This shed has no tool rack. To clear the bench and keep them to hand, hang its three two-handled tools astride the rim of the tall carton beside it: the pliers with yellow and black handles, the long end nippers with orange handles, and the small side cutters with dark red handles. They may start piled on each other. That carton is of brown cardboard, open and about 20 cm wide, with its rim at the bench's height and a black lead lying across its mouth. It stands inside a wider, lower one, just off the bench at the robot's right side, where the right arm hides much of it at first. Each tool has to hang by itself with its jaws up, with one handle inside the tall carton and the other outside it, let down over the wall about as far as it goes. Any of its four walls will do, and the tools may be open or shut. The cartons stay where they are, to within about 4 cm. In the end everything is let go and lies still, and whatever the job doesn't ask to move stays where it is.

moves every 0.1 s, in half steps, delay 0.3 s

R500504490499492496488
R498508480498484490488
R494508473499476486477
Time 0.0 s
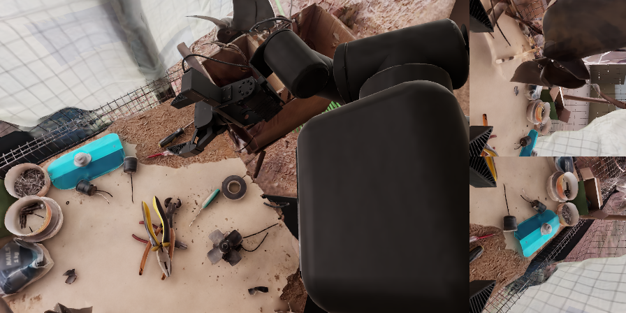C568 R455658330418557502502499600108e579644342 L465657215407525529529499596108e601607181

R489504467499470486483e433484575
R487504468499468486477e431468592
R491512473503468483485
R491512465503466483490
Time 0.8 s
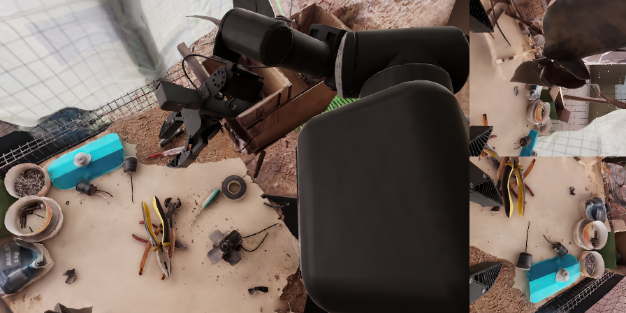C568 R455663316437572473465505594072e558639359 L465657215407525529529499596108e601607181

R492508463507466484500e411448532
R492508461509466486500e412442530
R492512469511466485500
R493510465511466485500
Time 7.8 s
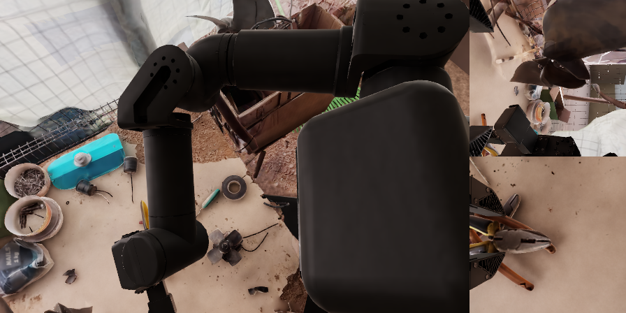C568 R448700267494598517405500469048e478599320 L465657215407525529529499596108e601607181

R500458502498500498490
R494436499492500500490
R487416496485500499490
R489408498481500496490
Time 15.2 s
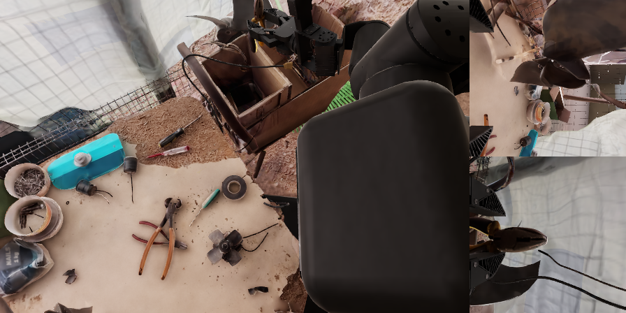C568 R512656413443533576578493562048e621601333 L465657215407525529529499596108e601607181

R498502513503506504490
R498500513503508504490
R498500513503508504490e491510516
R497500507e493502518
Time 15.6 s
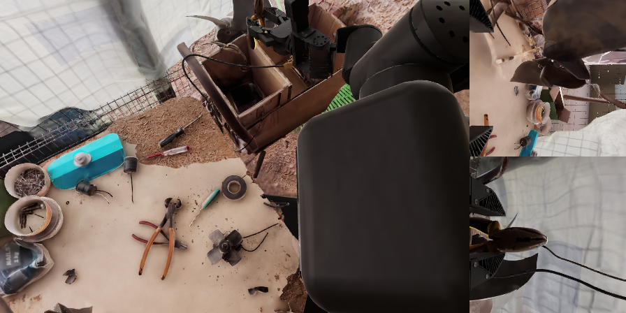C568 R513658416447530579582493557048e619604337 L465657215407525529529499596108e601607181

hold
hold
hold
hold
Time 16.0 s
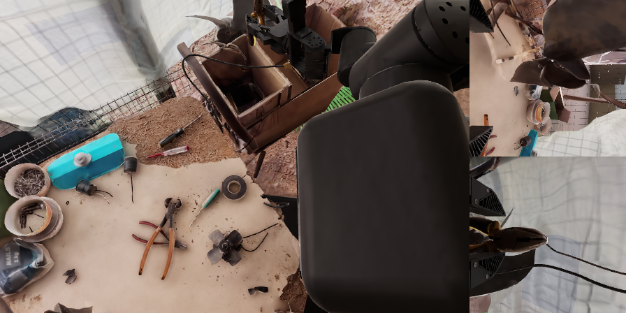C568 R512658418450528582584493554048e617606339 L465657215407525529529499596108e601607181

R511508496
R521516494502500498490
R529532494
R527540494502500498490
R520548498e495512503
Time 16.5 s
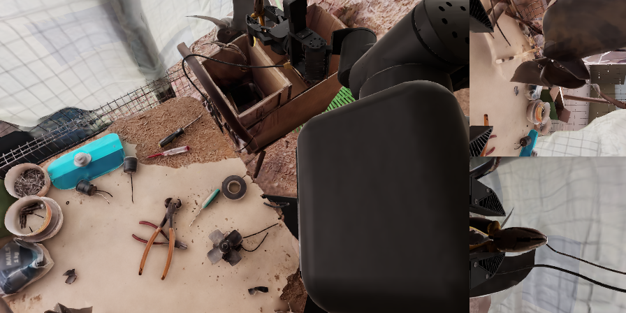C568 R513658418450527582584493554048e618606338 L465657215407525529529499596108e601607181

R509548502e488518513
R500554502
R498556502498500498490
R499566506493502495490
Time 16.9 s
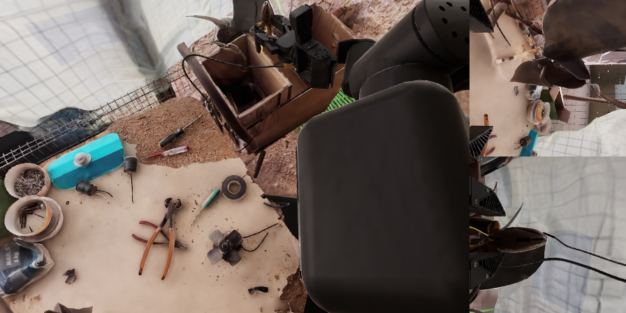C568 R518666417450527582584491554048e618607336 L465657215407525529529499596108e601607181

R498568509491502496490
R497562507491500496490
R496538503495500497490
R496532503495500497490
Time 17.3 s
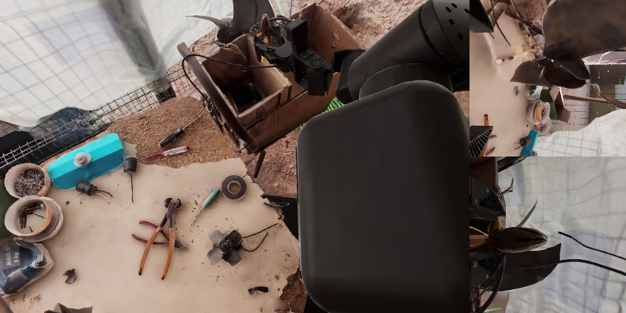C568 R519678419452531582584490553048e615612338 L465657215407525529529499596108e601607181

R497532505
R499532504495500497490
R496524503
R496518501496500499490
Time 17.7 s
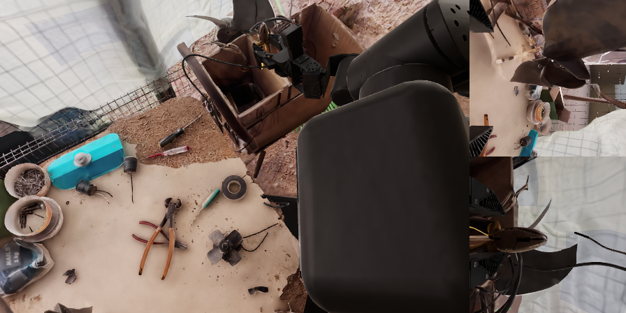C568 R519687419453536581584490554048e612616339 L465657215407525529529499596108e601607181

R496516501
R496514503
R496514501498500498490
R496512501
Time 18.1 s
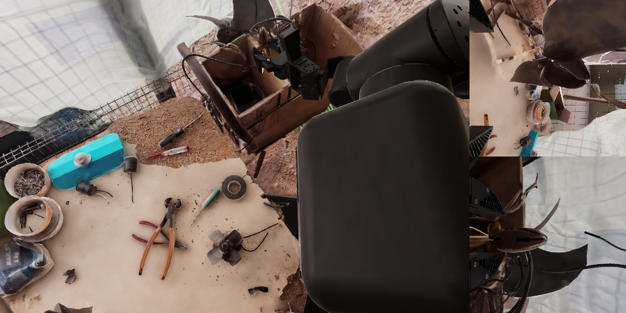C568 R519692420454539580584491553048e611618339 L465657215407525529529499596108e601607181

R496512501e496512491
R498508500e498512488
hold
R498498502
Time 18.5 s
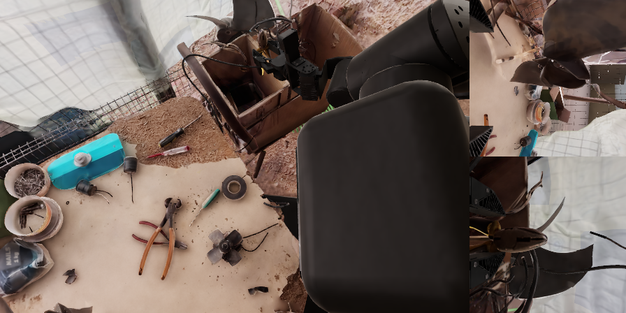C568 R519695420454540579584490554048e610619340 L465657215407525529529499596108e601607181

hold
hold
hold
hold
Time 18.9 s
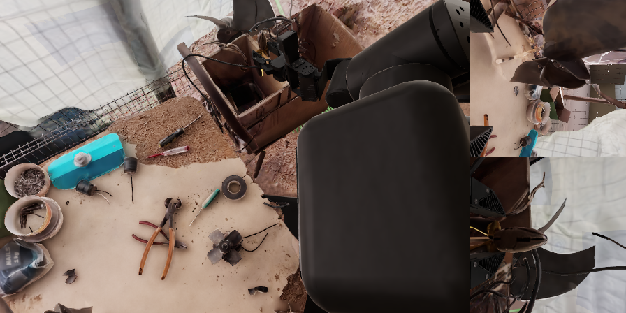C568 R519696420454540579584491554048e610620338 L465657215407525529529499596108e601607181

hold
R500500500498500500524
R500500500498500500524
R502500500500500500522
R505504495500500498510
R514490481
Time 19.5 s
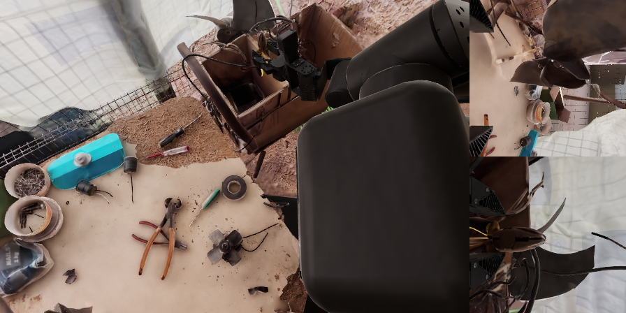C568 R519695420454540579584491554055e610620338 L465657215407525529529499596108e601607181

R521472465
R529442460492494500500
R529420462484486501500
R527404470482480500500
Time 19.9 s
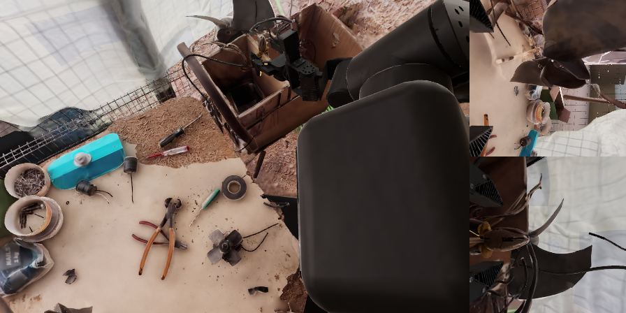C568 R520693418454540579584491554071e612617338 L465657215407525529529499596108e601607181

R523400475481478498500
R516438487489488496500
R511480496
R505504497
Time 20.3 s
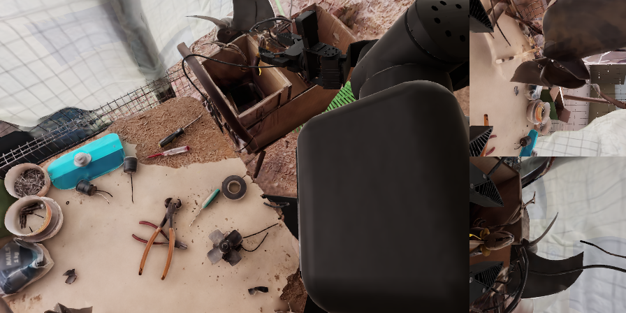C568 R523677411445547569578500562071e620599337 L465657215407525529529499596108e601607181

hold
hold
hold
hold
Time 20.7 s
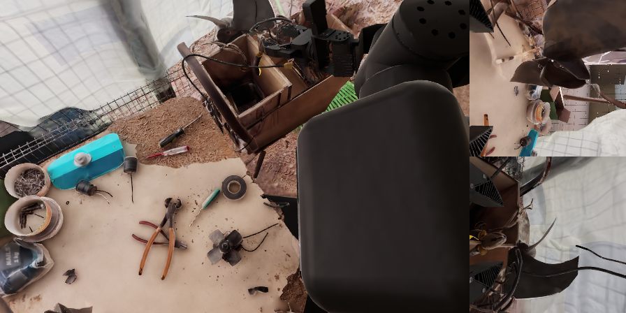C568 R525672410444550566576500565071e622587338 L465657215407525529529499596108e601607181

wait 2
R486484480498490498500
R472470463497480496500
R456450444497470495500
R449442431494464491500
R444436426494462489500
R446436425496462489500
R444436424496462489500
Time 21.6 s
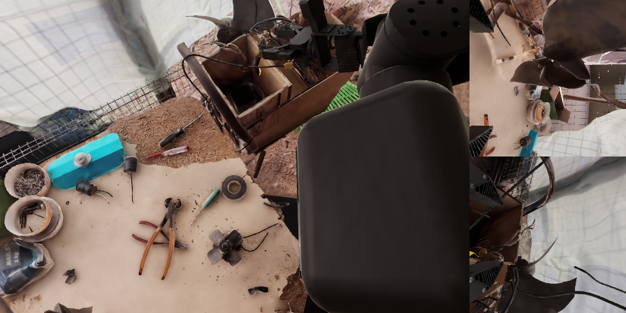C568 R519665401436554555565501576071e622578339 L465657215407525529529499596108e601607181

R442438424496462489500e462404526
R447450431498472490500e461422528
R455464440500480490500
R458470441498482490500
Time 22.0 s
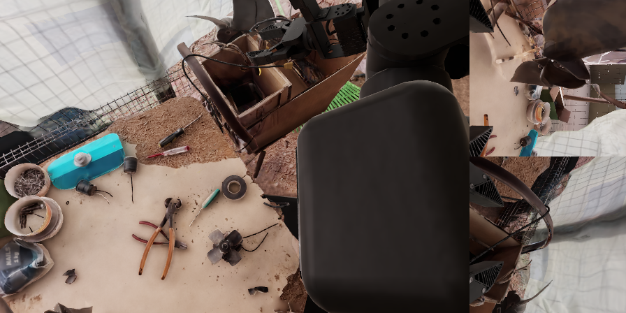C568 R507653386428561534544501590071e618561343 L465657215407525529529499596108e601607181

R470480463499488494500
R470486463501494494500
R462488455498496490500
R450482437498492490500
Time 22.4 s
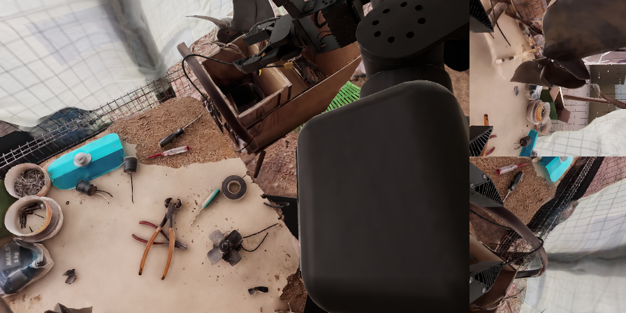C568 R499646374429566523531501595071e611550348 L465657215407525529529499596108e601607181

R465484460501494494500
R465492456498498492500
R459498451498506490500
R446496433496502491500
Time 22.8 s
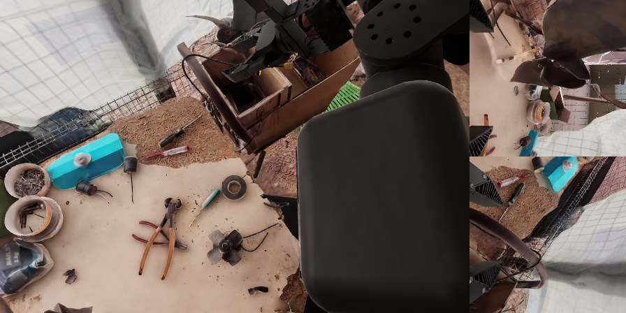C568 R493644365433571521530500595071e604548357 L465657215407525529529499596108e601607181

R462496453497500495500
R461500457497504495500
R458510451494516491500
R446512433492514489500
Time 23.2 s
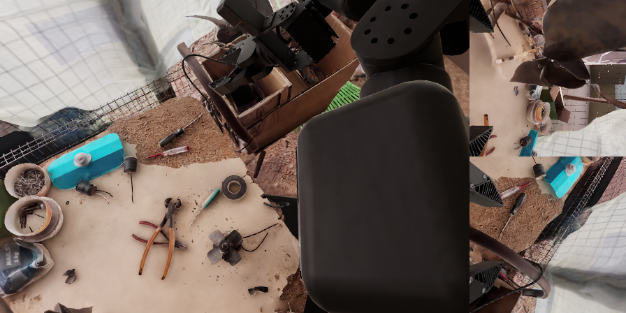C568 R486644357439576522534500594071e591552371 L465657215407525529529499596108e601607181

R447518431492518489500
R444520436492522491500
R458522441490516492500
R460522445488520492500
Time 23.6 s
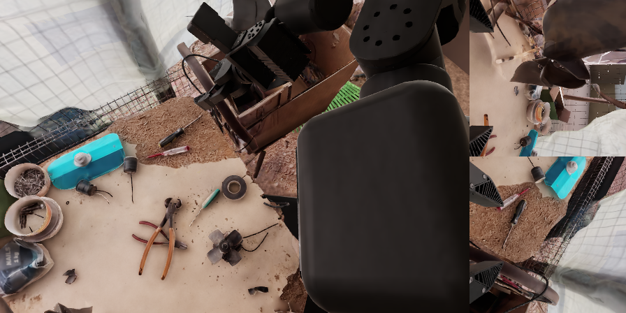C568 R479646348449581528546498589071e570567385 L465657215407525529529499596108e601607181

R460524453488526490500
R468512464496518493500
R473502479503516495500e379426476
R464512475502524491500e348418455
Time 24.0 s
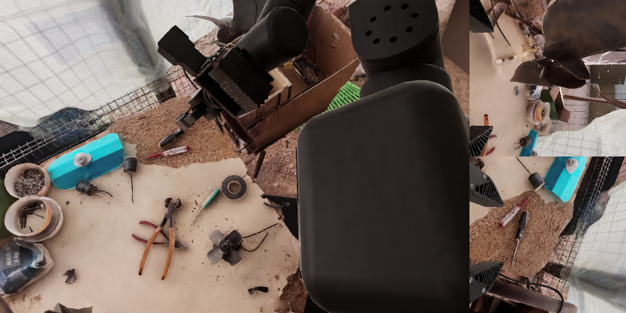C568 R471651338459587528558502582071e544585389 L465657215407525529529499596108e601607181

R454520466500534490500e334430436
R459508478503522495500
R468518464497520495500
R470530453488528492500
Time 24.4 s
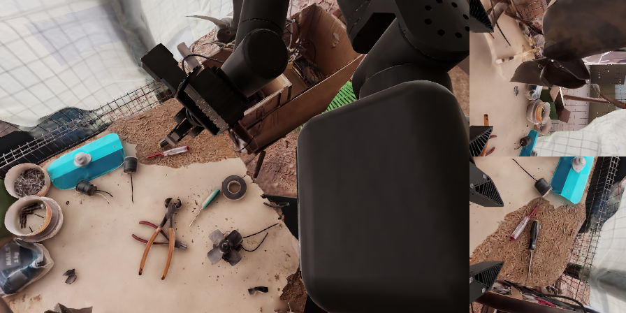C568 R467655330469591528569502573071e524580384 L465657215407525529529499596108e601607181

R478522462491518494500e440490455
R480524461491520494500e446492456
R472526455491530494500
R470538441484534493500
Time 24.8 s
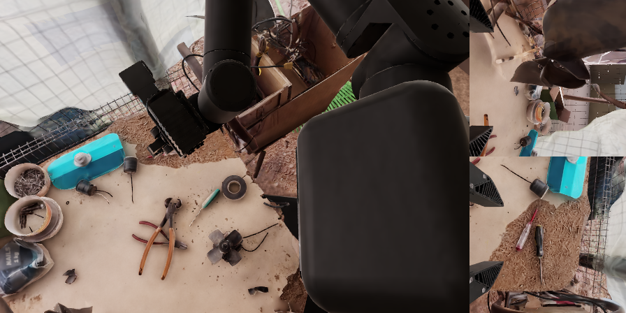C568 R462660323479593529580500560071e505577374 L465657215407525529529499596108e601607181

R478544439482532493500
R482546442482534493500
R487546444482534493500
R489548445481534496500
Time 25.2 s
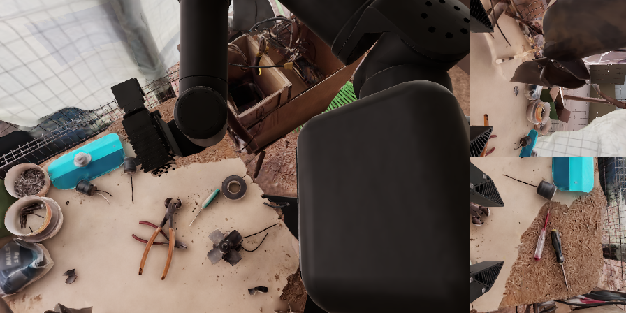C568 R457666314489597524591500542071e495581365 L465657215407525529529499596108e601607181

R493548444481534496500
R495550444481534496500
R495550444479534498500e508588468
R499530465487522498500e511562482
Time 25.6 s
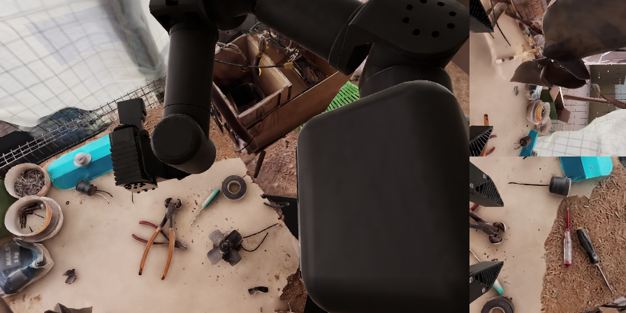C568 R454675303497599513598500519071e491593358 L465657215407525529529499596108e601607181

R504530471489518498500
R493528467488522500500
R497530466487522498500
R500518480492512500500
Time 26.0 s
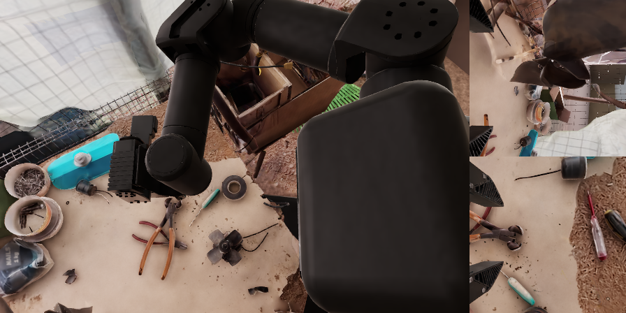C568 R453683295500600502600500500071e492606353 L465657215407525529529499596108e601607181

R499514484494510501500
R496514482494512501500
R496514482494512501500
R497512486496508501500
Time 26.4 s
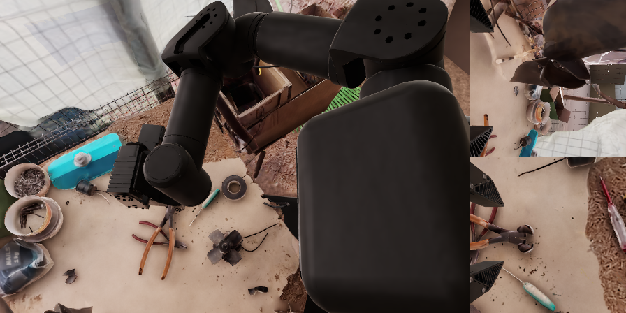C568 R453687290499600496599500488071e493613349 L465657215407525529529499596108e601607181

R498510488496508501500
R497510486496508501500e512526487
R498510488496508501500
R502512487496508499500
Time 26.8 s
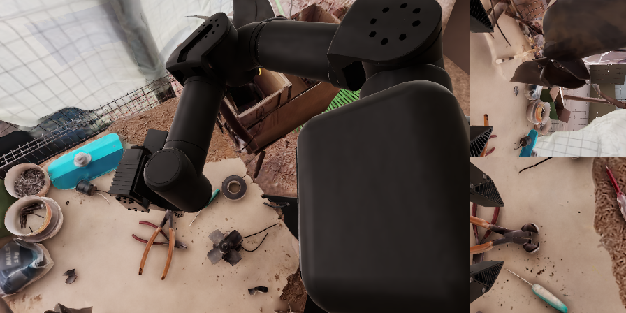C568 R452690287499600493598500481071e495618347 L465657215407525529529499596108e601607181

R498506492496506501500
R497500496
hold
hold
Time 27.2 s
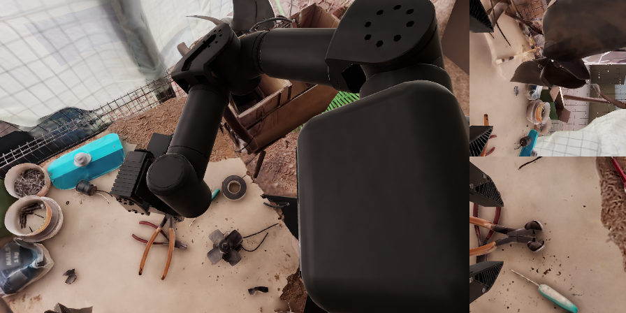C568 R452692285498599490597500477071e496622346 L465657215407525529529499596108e601607181

hold
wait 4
R495520497502498500485
R493542493502496500485
R498556490500496498485
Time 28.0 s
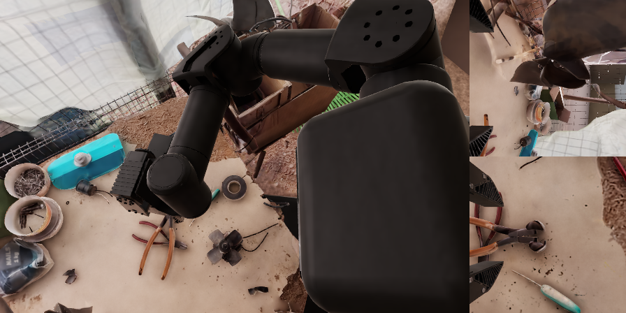C568 R452692284497599489597500476071e497623345 L465657215407525529529499596108e601607181

R503558493500498498493
R503542495
R505526495
R501510496498500500460
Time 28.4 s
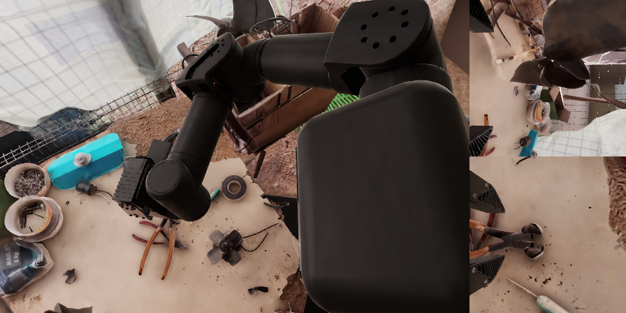C568 R450699284497599490598501478056e498625343 L465657215407525529529499596108e601607181

R502504498498500500460
R502500498500498500460
R502502500500498500472
R502502500500500500475
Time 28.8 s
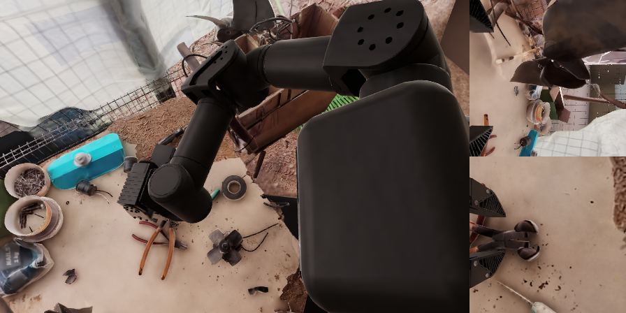C568 R451704283497599490597500478037e500628342 L465657215407525529529499596108e601607181

R502502500500500500475
R502502498500500500475
R502492498
R502482500
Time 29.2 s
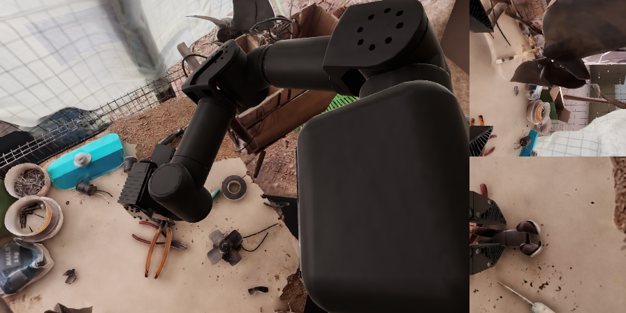C568 R451704283497599490598500478025e500628342 L465657215407525529529499596108e601607181

R500458498502496500490
R492436500502494502490
R487418498502488502490
R490410502502484502490
R486440503501490504490
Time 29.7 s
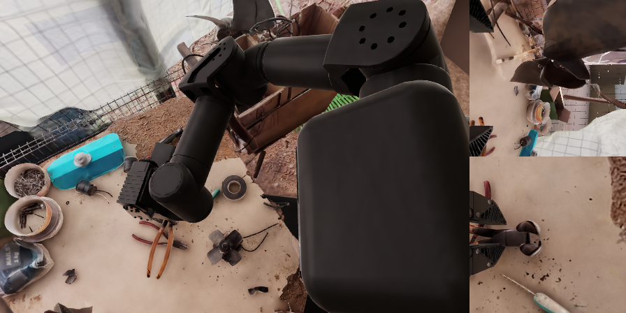C568 R452699283499600490598499479025e498626343 L465657215407525529529499596108e601607181

R488474502
R496494501
R496496499
R496496501
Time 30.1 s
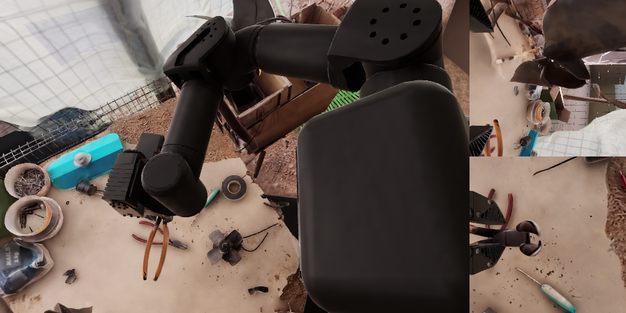C568 R451687283500600491599499486025e493617346 L465657215407525529529499596108e601607181

R496496501
R496496501
R498496498
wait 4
R503486516506492501490
R508472529510482500490
R510456549515472501490
R512448559518468500490
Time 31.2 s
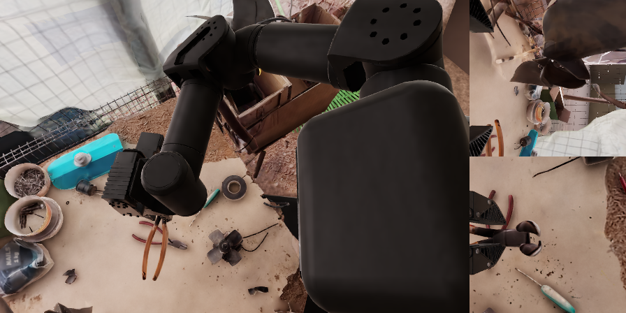C568 R451686284499600492599500487025e493616347 L465657215407525529529499596108e601607181

R513442565519466502490
R511440565519466502490
R513442567519466504490e508410547
R513444565520466506490e513408544
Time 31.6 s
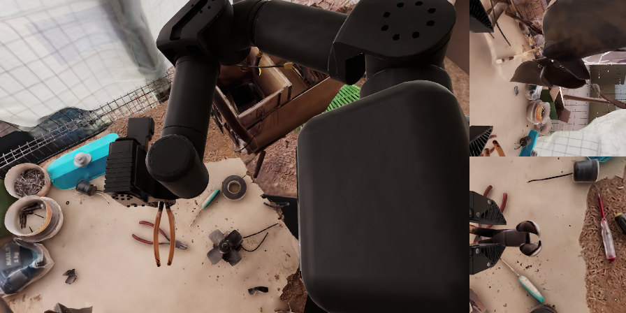C568 R454677292500600501600500507025e492605353 L465657215407525529529499596108e601607181

R516444568520466508490
R520448567518466507490
R528454568518466507490
R528456568516468509490e553428549
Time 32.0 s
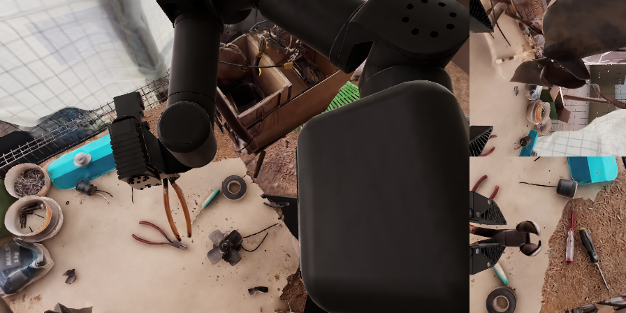C568 R457666305495599513595500531025e494589362 L465657215407525529529499596108e601607181

R533462565516468509490e561428547
R533462565516470511490
R523478544509480506490
R530482545509482504490
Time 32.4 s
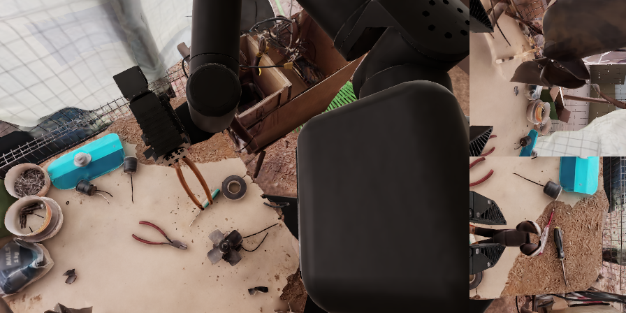C568 R463657317486596522584500554025e503577372 L465657215407525529529499596108e601607181

R533478552510474510490e590474543
R531484543507482507490e576474532
R530482545507482507490
R535480552510474510490
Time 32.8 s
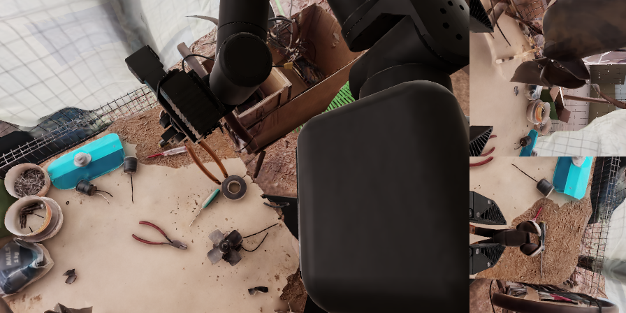C568 R468652327475593526573500568025e517571380 L465657215407525529529499596108e601607181

R537488543506484507490
R535490542504486509490
R539488549507478513490
R537492543504484509490
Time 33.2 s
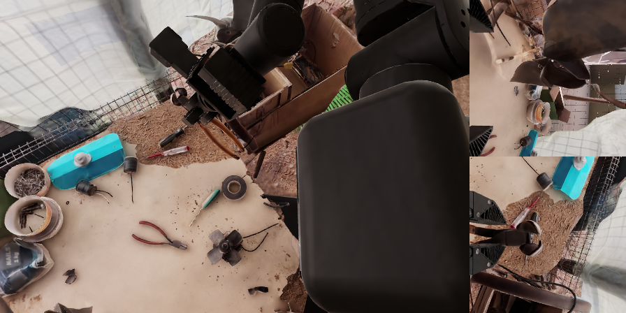C568 R475648336465590527561499580025e540575387 L465657215407525529529499596108e601607181

R534488548505488513490
R540490557507486515490
R547494562507488515490e655528409
R546494568509494516490e640512396
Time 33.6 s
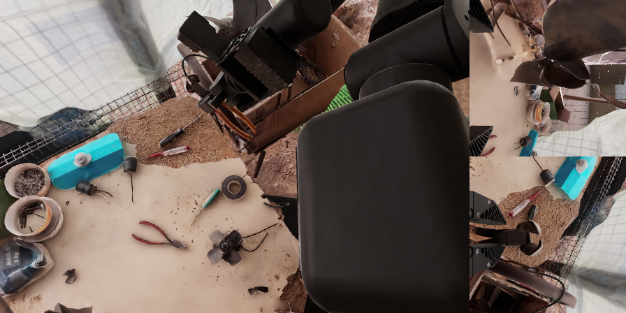C568 R482646344455586525548499588025e571595384 L465657215407525529529499596108e601607181

R553498573513498514490
R553500569509500516490
R533500544506502511490
R530498549507508513490
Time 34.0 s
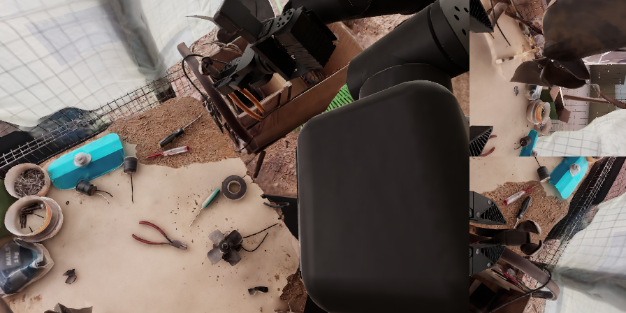C568 R489644355442578524538500592025e599605366 L465657215407525529529499596108e601607181

R533502552510504518490
R542502567511510522490e474624309
R538500566511516526490
R538504566514520528490e629244390
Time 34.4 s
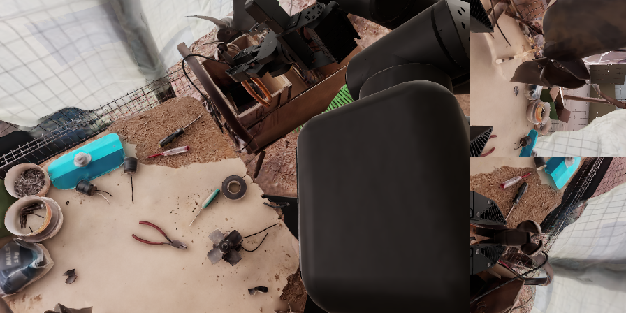C568 R497645364435571528537498593025e611614342 L465657215407525529529499596108e601607181

R551528541513514514490e613228444
R559540537513516516490e569278470
R567546548516524517490e534358477
R568550552516528519490e511440482
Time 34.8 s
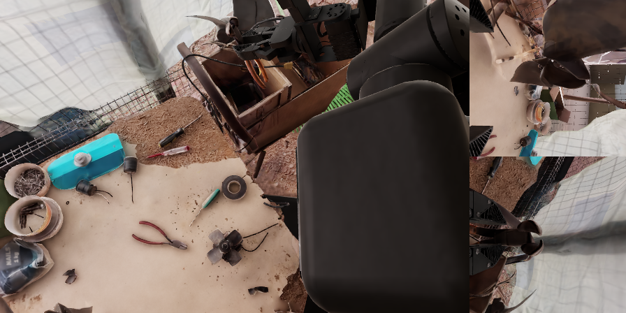C568 R500642378427556540546497589026e619612317 L465657215407525529529499596108e601607181

R554550546512528518490
R538536547514526518490
R531524553516528519490e488558502
R528524549516524517490e487554515
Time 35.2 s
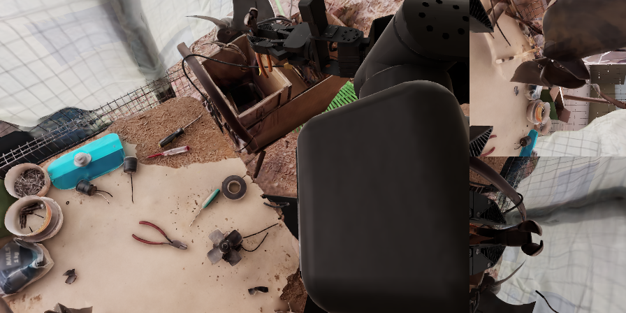C568 R510647390428539558560493580026e626591313 L465657215407525529529499596108e601607181

R520522539515518513490
R517516531513516512490
R510508518508510509490e496512531
R509506514507508505490e500498549
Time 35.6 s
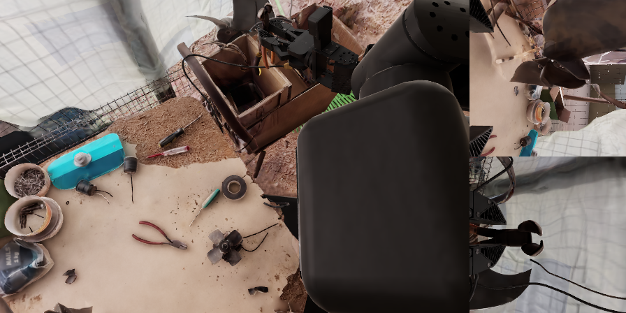C568 R517652400436523574574492567026e624600313 L465657215407525529529499596108e601607181

R504510511507504503490
R509512513505506503490
R507504513505506505490e495504538
R509502513507506503490e498496549
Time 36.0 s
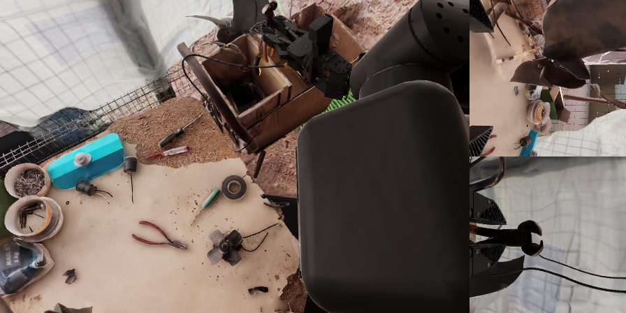C568 R519653405441514580580491560026e622605318 L465657215407525529529499596108e601607181

R502508508504502501490
R506508507504504501490
R506504509505506503490e493502538
R503502505e496488550
